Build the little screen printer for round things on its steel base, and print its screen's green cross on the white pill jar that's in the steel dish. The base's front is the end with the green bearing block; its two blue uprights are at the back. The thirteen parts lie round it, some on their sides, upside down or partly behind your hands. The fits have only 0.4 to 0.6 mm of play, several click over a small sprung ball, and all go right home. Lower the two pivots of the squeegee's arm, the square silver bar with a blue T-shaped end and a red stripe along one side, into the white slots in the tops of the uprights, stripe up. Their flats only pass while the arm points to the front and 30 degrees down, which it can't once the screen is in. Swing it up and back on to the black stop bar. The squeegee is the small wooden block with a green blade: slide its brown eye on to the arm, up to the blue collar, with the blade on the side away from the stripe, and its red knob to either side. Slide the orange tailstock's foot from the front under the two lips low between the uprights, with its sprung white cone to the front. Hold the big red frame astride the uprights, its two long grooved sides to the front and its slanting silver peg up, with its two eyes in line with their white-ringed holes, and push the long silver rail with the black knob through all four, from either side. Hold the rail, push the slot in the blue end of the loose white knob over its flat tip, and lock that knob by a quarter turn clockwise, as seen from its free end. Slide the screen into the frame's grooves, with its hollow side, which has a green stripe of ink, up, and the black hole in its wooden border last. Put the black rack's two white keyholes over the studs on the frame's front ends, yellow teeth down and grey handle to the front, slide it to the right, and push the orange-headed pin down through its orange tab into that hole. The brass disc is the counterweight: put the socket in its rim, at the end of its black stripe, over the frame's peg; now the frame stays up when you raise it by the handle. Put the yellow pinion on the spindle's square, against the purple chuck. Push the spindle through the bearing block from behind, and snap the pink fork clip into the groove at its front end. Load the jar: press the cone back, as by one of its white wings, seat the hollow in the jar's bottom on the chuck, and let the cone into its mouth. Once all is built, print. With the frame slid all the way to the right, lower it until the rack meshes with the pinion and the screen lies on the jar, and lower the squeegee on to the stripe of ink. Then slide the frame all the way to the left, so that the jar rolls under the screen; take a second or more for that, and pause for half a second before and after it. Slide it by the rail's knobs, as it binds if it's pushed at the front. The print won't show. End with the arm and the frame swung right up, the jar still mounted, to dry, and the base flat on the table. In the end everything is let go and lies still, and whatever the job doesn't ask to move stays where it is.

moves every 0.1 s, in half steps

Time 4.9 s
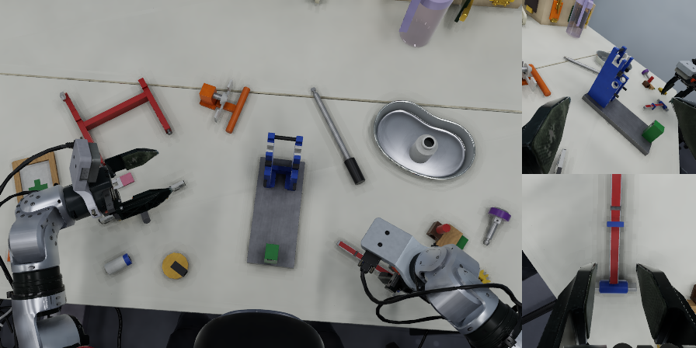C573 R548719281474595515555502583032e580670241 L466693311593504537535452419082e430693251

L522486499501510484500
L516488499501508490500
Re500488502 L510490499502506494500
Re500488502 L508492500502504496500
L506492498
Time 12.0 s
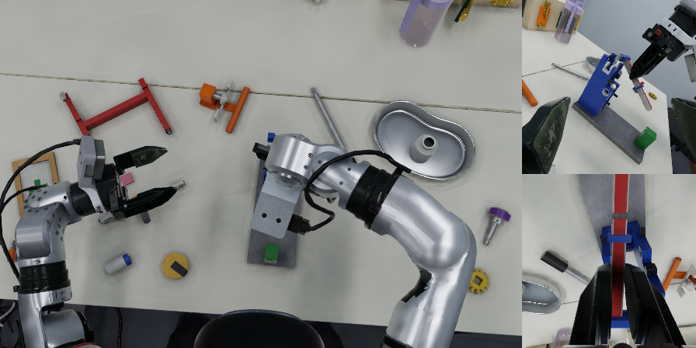C573 R509700310502599514405498531010e546651279 L468691311594499533529451418082e431693253

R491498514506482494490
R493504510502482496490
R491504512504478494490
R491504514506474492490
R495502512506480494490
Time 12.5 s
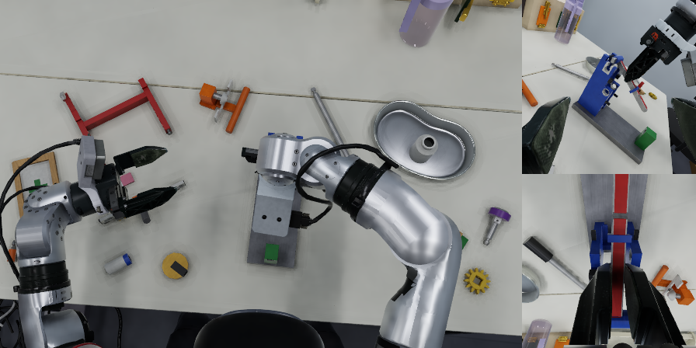C573 R507702312504599515401501514010e543651280 L468691311594499533529451418082e431693253

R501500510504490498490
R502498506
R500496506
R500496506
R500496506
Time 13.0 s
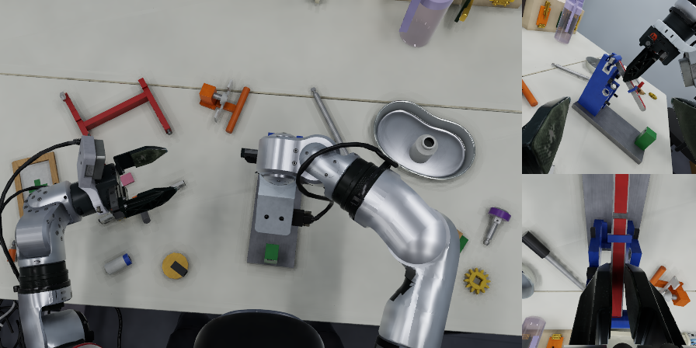C573 R507702312504599516401502511010e542651280 L468691311594499533529451418082e431693253

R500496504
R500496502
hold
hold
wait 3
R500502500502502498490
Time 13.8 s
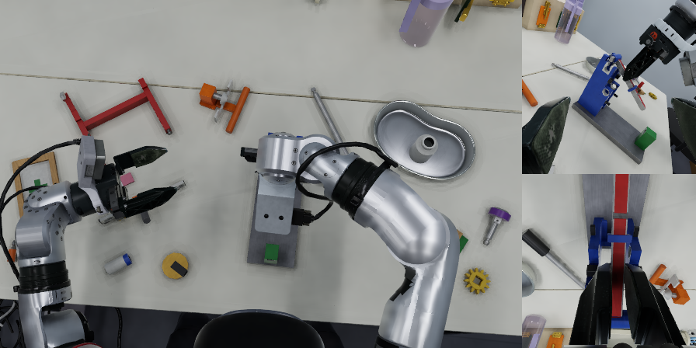C573 R507702312504598517401502512010e542651280 L468691311594499533529451418082e431693253

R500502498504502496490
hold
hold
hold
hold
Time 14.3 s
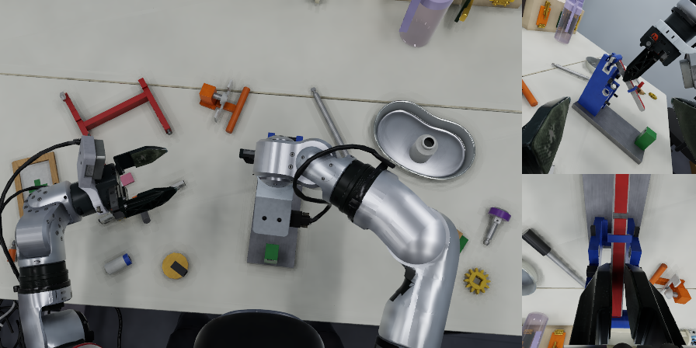C573 R507702312505598518401503512010e542650280 L468691311594499533529451418082e431693253

R502502500506500500490
R500502500510500499490
R500506498508500502490
R498506500
R500506500
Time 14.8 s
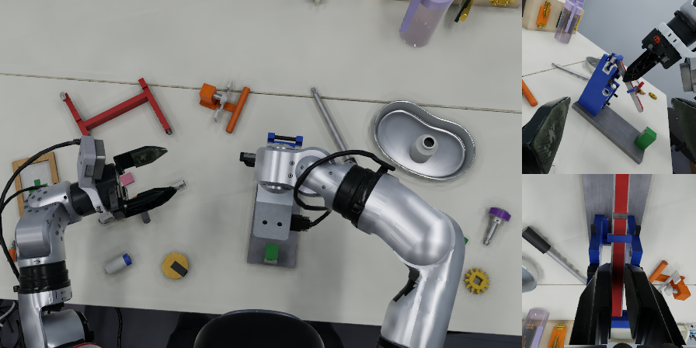C573 R507703312505597523401503512010e543650279 L468691311594499533529451418082e431693253

R500508500
R500508498
R500508500
R500508500
R500508500
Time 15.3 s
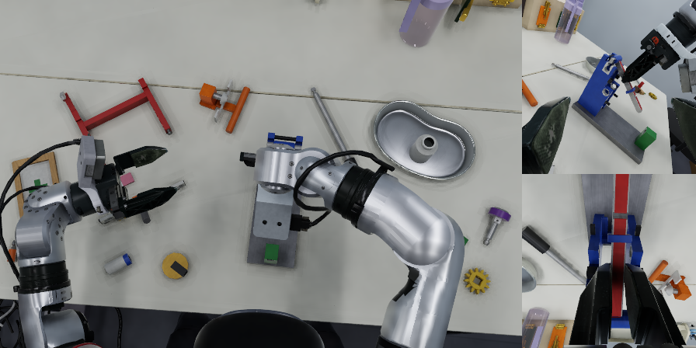C573 R507703312505597523401502513010e543650279 L468691311594499533529451418082e431693253

R502506498
R502506498
R502506496
R502508496
R500506496
R500504498e498492498
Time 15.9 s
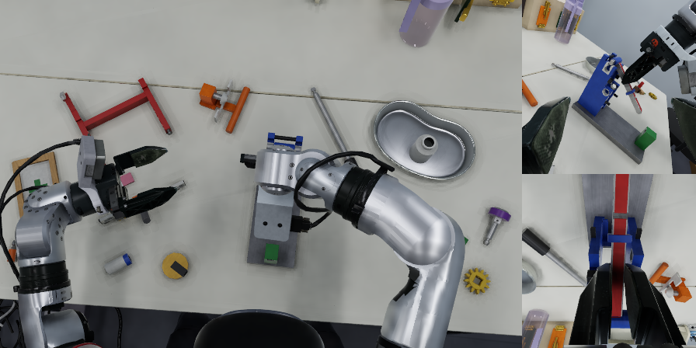C573 R507704312505597523401502512010e543651279 L468691311594499533529451418082e431693253

R500504498e496492498
R498502498
R498510496
R500514498
R500512500
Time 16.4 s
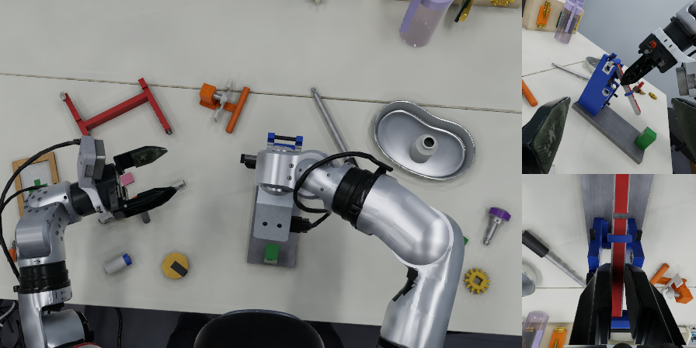C573 R507705312505597523401502513010e543650279 L468691311594499533529451418082e431693253

R502512500
R502516498
R502516498
R502516496498498498490
R502512496
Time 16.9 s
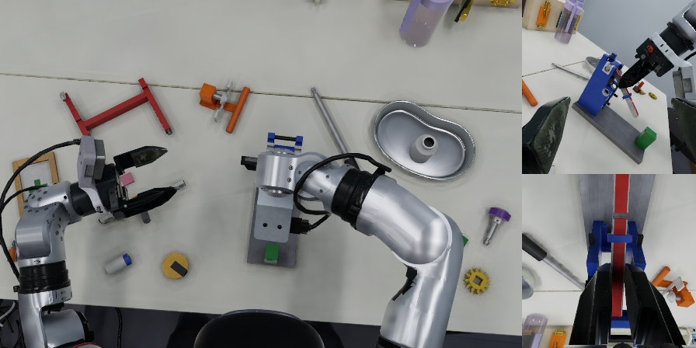C573 R507707312505597523401502513010e543651280 L468691311594499533529451418082e431693253

R500510496
R500508498
R500506498
R500506498
R500504498
R500502500
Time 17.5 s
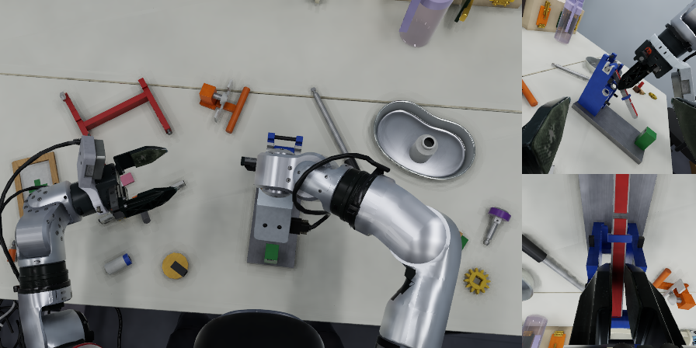C573 R507708312505597523401502512010e543651280 L468691311594499533529451418082e431693253

R500500502502500500490
hold
hold
hold
hold
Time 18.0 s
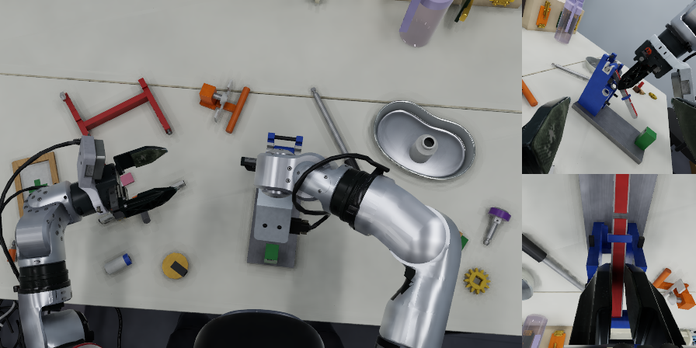C573 R507708312505597523401502513010e543651280 L468691311594499533529451418082e431693253

L500500500500500500460
L500500500500500500460
L500500500500500500466
L500500500500500500485
L500500500500500500495
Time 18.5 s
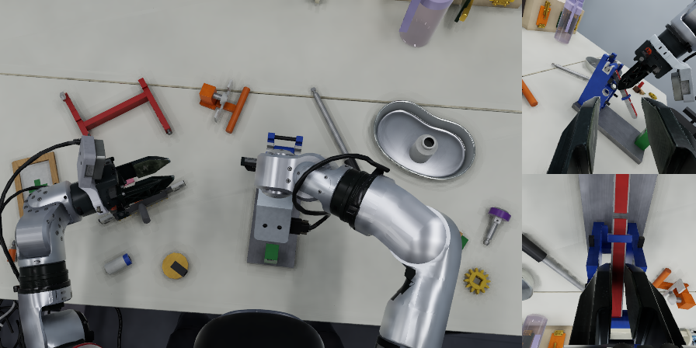C573 R507708312505597523401502512010e543651280 L468691311594499533529451418033e431693253

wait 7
L498504500e500502498
L498510506502496506500e502502498
L495522512505492514500e502504498
L493536520505486522500e502504496
L489546525508482530500e502506496
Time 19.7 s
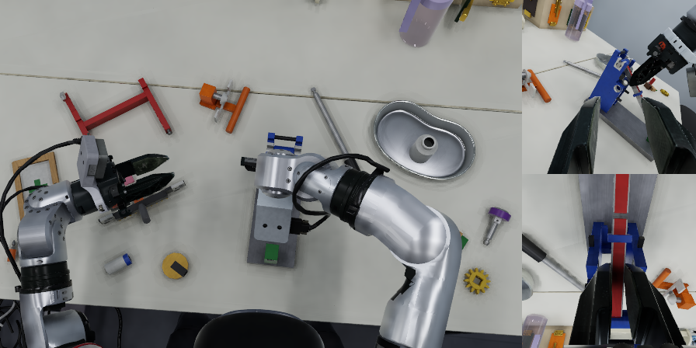C573 R507708312505597523401502512010e543651280 L467694313593503537535455418033e432694253

L483554529512480537500e504508494
L478558535514476543500e504508494
L472562537519474549500e504508494
L466562540523474555500e506510492
L462556542527474559500e506510492
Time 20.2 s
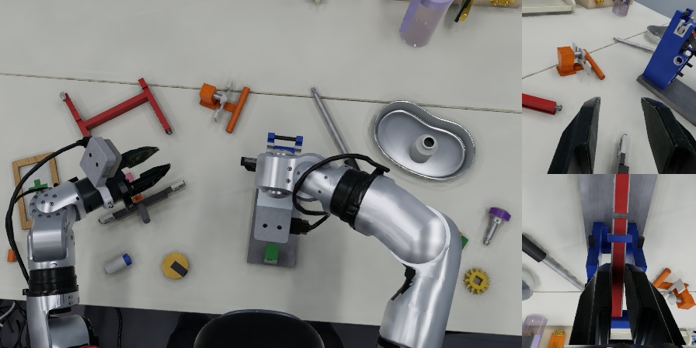C573 R507708312505597523401502512010e543651280 L462707322578528556562483423033e433696252

L458548542531474563500e506510492
L458540540535476564500e505512490
L460528538541480566500e507512490
L464514536545484566500e507512490
L474500531549488566500e507512488
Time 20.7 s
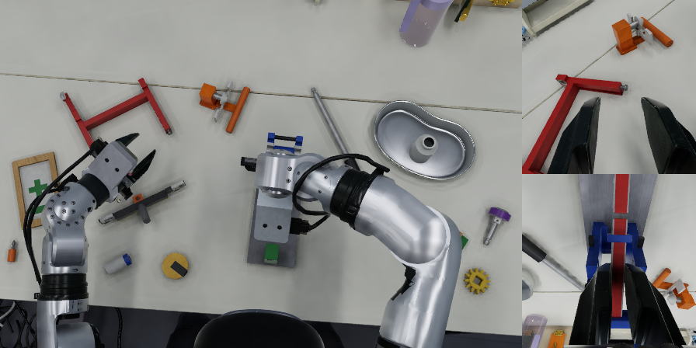C573 R507708312505597523401502512010e543651280 L453713330550539577570535437033e434698250

L485488525553494565500e509512488
L501480518555500563500e509512486
L517472511557506561500e509512488
L534468502559512559500e509512486
L552468491559520555500e509512486
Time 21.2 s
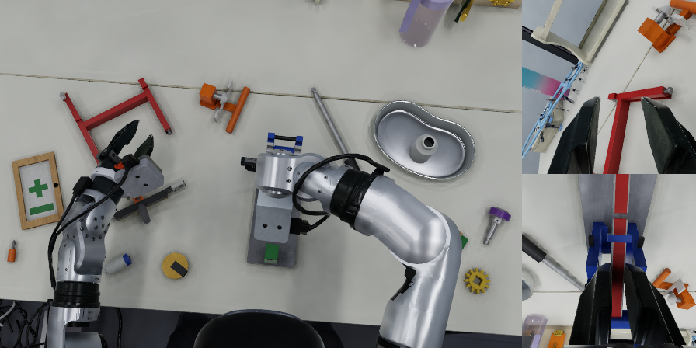C573 R507708312505597523401502512010e543651280 L455708334537522590542583463033e436701247

L567470479557526551500e509512486
L578476468554532545500e509512486
L588484458550536542500e509510486
L593492447546540538500e509510486
L597502439540542534500e509510486
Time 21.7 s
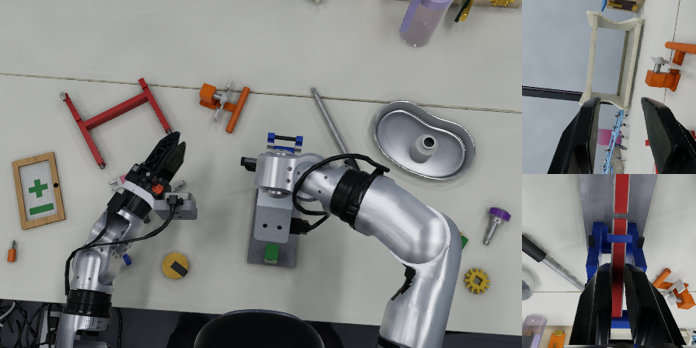C573 R507708312505597523401502512010e543651280 L471703326555501584508600494033e438703244

L595510431536544530500e509510486
L588518425531546526500e509508488
L582524424525546523500e509508488
L574528424519544521500e507508488
L566530425515540517500e507506488
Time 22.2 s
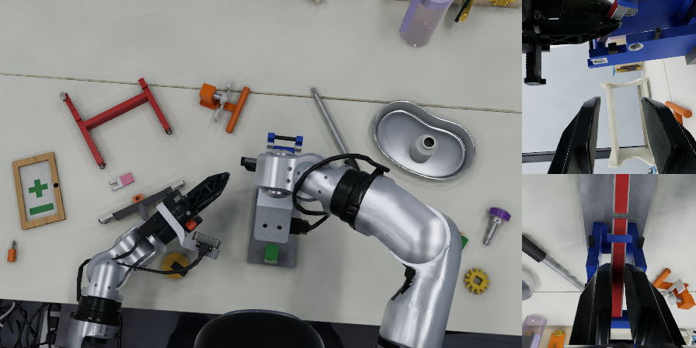C573 R507708312505597523401502512010e543651280 L489706312579497562491598516033e440705242

L556532427513536513500e507506488
L547530434509534512500e507506490
L539528442504530510500e506504492
L530524450502524508500e504504492
L522520461500518506500e504504492
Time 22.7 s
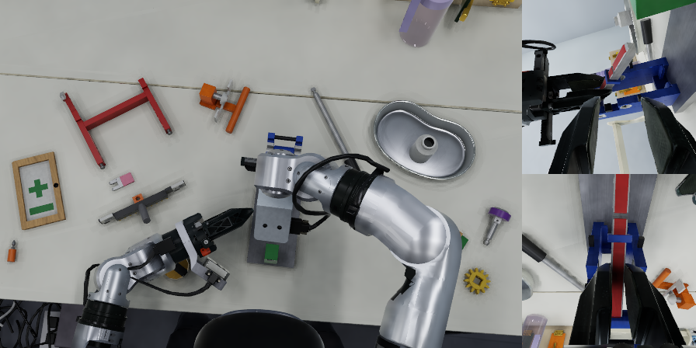C573 R507708312505597523401502512010e543651280 L497711300590501543487596524033e441705241

L517514473500512502500e504502494
L511508483500506500500e502502496
L507506490
L504504492
L504504492
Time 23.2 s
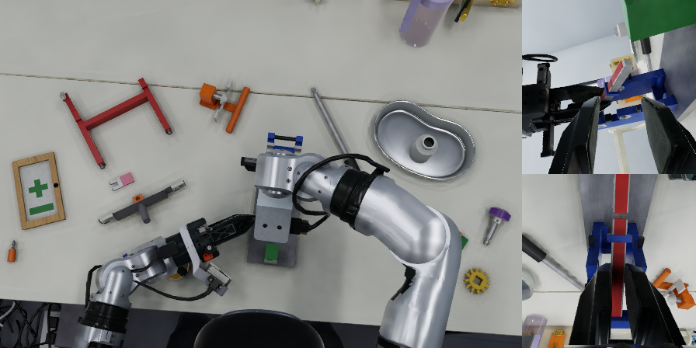C573 R507708312505597523401502512010e543651280 L498712298591501541487596525033e441705240

L504504492
L504504496
L502502498
hold
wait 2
L516500505
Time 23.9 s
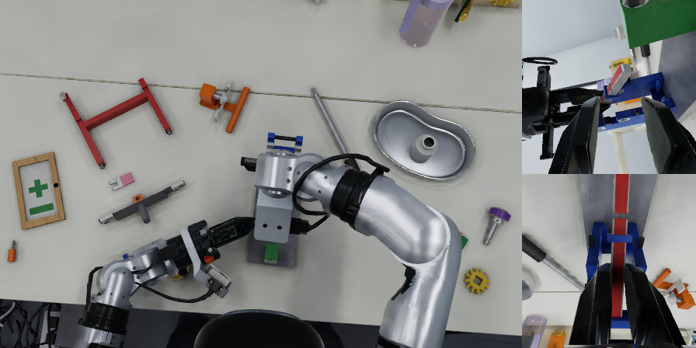C573 R507708312505597523401502512010e543651280 L499713298592501540488596525033e442706240

L529502511
L527502511
L521504511498500500500
L520504509
L520504509
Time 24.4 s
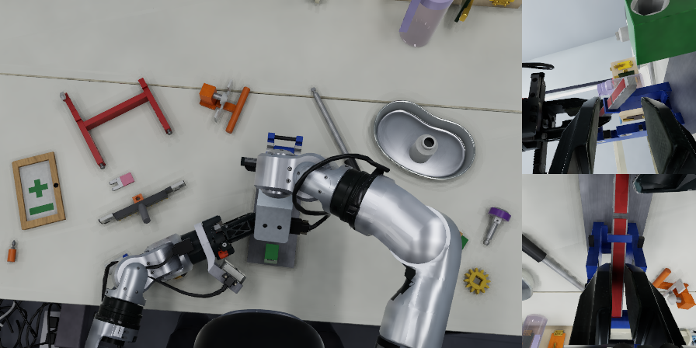C573 R507708312505597523401502512010e543651280 L504713300592500540489596524033e445707242

L518504507
L514502507
L514500507
L516500509
L514500507
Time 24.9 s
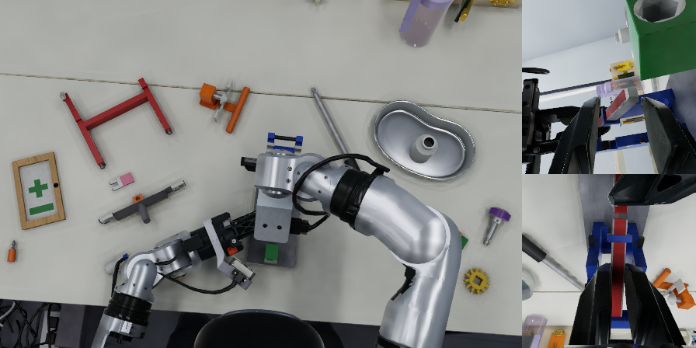C573 R507708312505597523401502512010e543651280 L507713301592501540489597524033e447708244

L508502506500502502488
L504500502500502502488
L504500502500502500494
hold
hold
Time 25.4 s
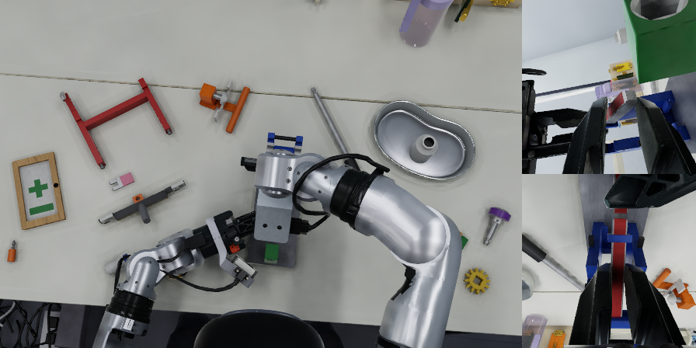C573 R507708312505597523401502512010e543651280 L508713302592501540489597523022e448708245

hold
hold
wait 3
R500500500500500500516
R500500500500500500516
R500500500500500500512
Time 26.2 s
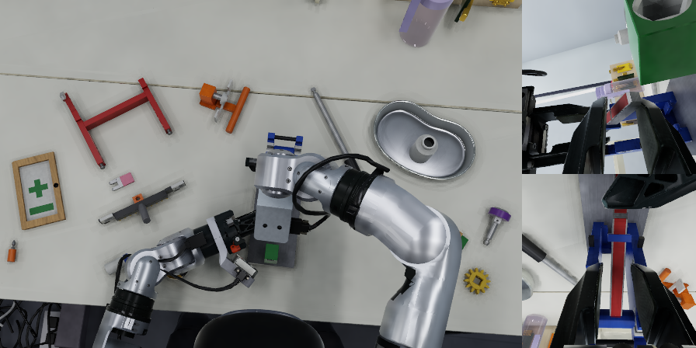C573 R507708312505597523401502512024e543651280 L508713302592501539489597524022e448708245

hold
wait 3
R500496498
R500492498
R498488496
R498484498
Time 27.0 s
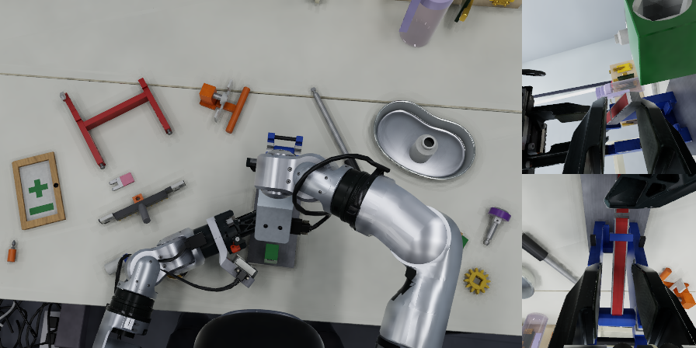C573 R507707312506597523401503512024e543651280 L508713302592501539489597524022e448708245

R496472492
R495462488
R493454486
R493454484
R497464484491510512500 L500494496496500498500
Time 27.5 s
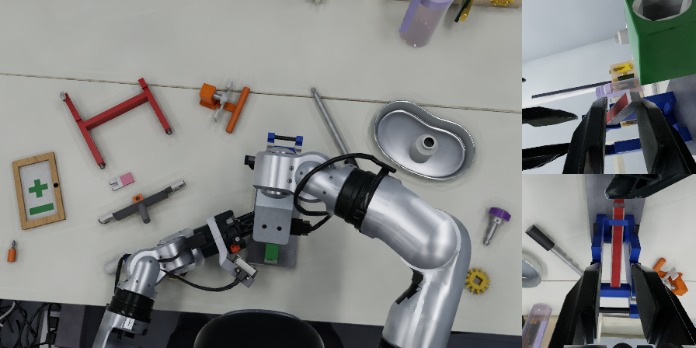C573 R507699310505597524401502513024e544647278 L508713301592501539489597524022e448708245

R501474484483520523500 L500488494492500498500
R507482484479526529500 L497474490482502493500
R511486483478530531500 L495466488473502489500
R515490481478530531500 L495456486467504486495
R513492481478528533500 L495452486463504486495
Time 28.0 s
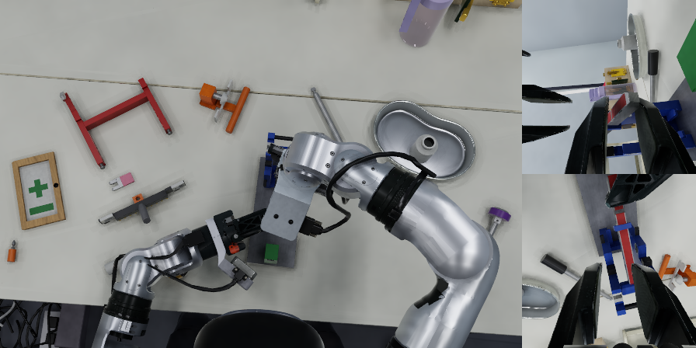C573 R511696308490599510407487535024e552647275 L508708299593504537493599507019e447708245

R515494481478526533500 L495446488461504484500
R515494481478526533500 L496446492459504484500
R515494479478526533500 L496446498459504484500
R515494479478528533500 L498446502459504484500
R517492481478528533500 L500448504457504484500
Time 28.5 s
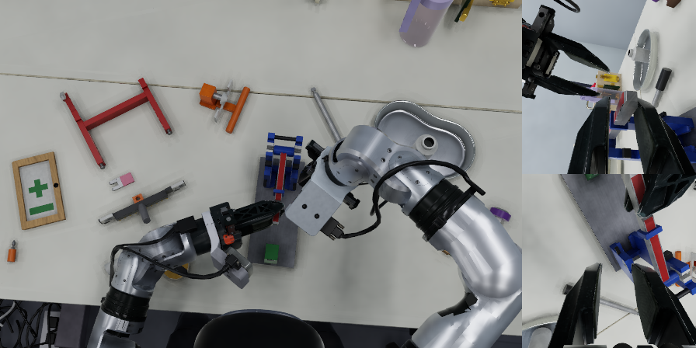C573 R517696304469595499423475558024e562650270 L508697299594505533503597478017e446707247

R517492481478526533500 L500450508457504486500
R517492481480526533500 L501454512457506486500
R517492481480526535500 L501458516457506486500
R517492481480526535500 L501460520457506486500
R517492483480526535500 L499462524457504488500
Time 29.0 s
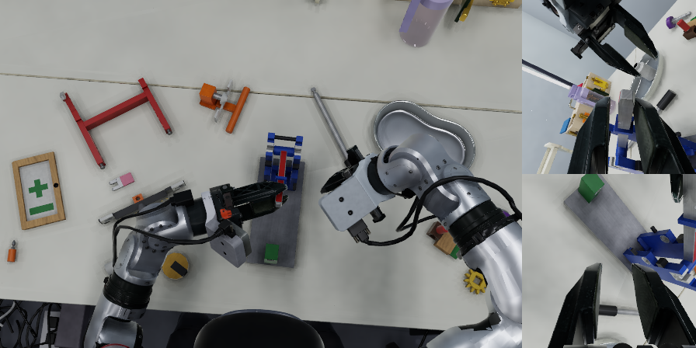C573 R523696301450586494442471577024e569652264 L509688302596505529510587452017e447705253

R519492485480526533500 L500466530457504488500
R519492485480526535500 L498468534457504488500
R521490487480528535500 L498472538455504486500
R523490487480528535500 L498474540455502486500
R523490487480530533500 L500478544455502486500
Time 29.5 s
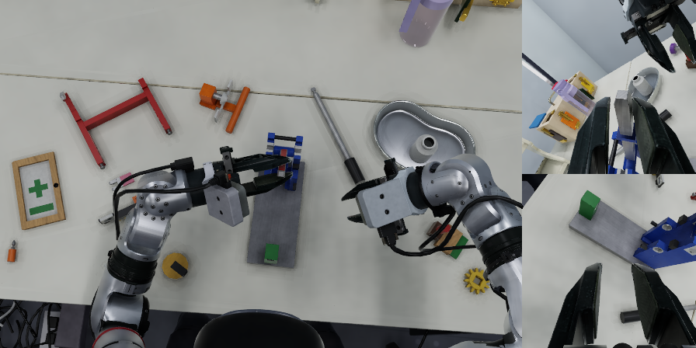C573 R530695298429570496470475592024e574655256 L510680309597504523515565425017e450701263

R525492487480530533500 L500480546457502488500
R525494487480530535500 L498486548457502488500
R525494487480528535500 L499488550457502488500
R525492489480530535500 L499492550457504486500
R528492491482530533500 L499496550457504486500
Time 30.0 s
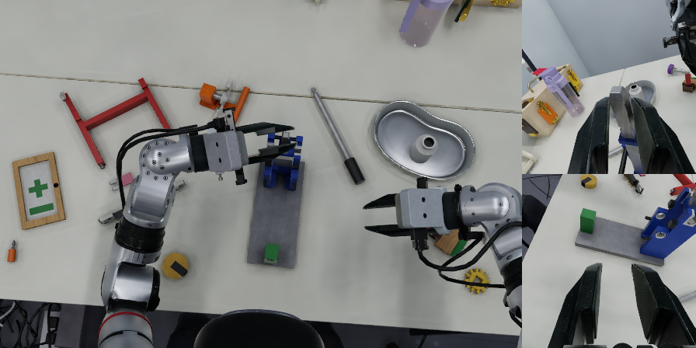C573 R537695295415552504497487599024e577657250 L512677319598502519517537409017e454695271

R530492490480530533500 L499500550457502486500
R530492490480530533500 L499502550457502486500
R530494490480532533500 L498504546463502488500
R532494490482532533500 L498506540469502490500
R532494490482532533500 L498508530476500491500
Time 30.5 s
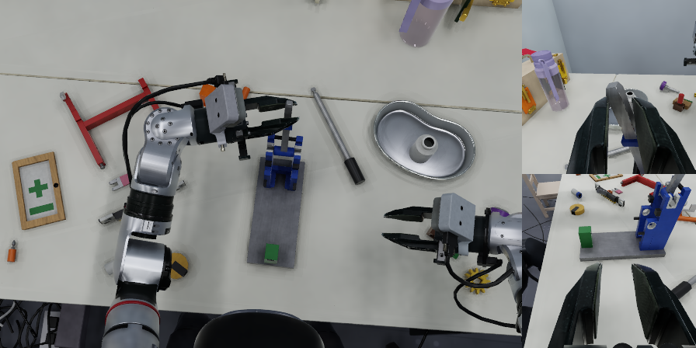C573 R543695292407533517520505598024e579658245 L513678328599498516517509402018e459689277

R532494492480532533500 L497506524480500493500
R534494492480532533500 L497504518486500495500
R532496492480532533500 L497504514490500497500
R524496495487522521500 L496502508
R522496495487522519500 L496500504
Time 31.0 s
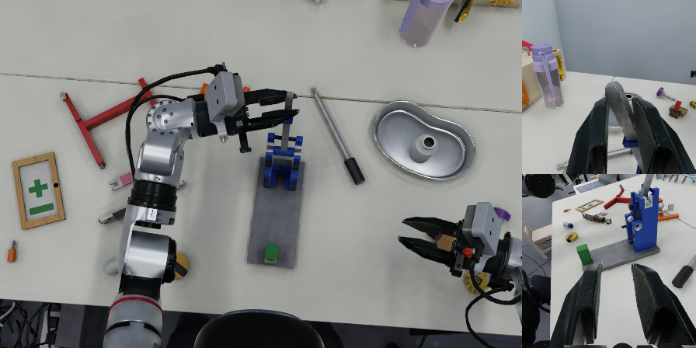C573 R549694291407518532536523591024e579658242 L513679331599496516516500401018e461686279

R522498493487522519500 L496500502
R522502493485522521500 L496500502
R520502495485522521500 L496500502
R520500495483524523500 L496500502
R518502493483522521500
